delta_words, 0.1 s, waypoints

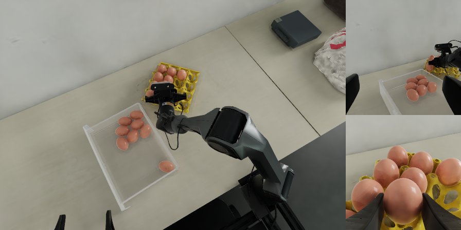R -42 690 414, -7 43 90, 100 0 8, 42. L -216 508 -57, -8 2 100, 99 11 8, 99. Camera 755, -1 92 39, 100 1 0

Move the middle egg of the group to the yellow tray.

R right 0 tipaway 0 close 6 L right 0 tipaway 0
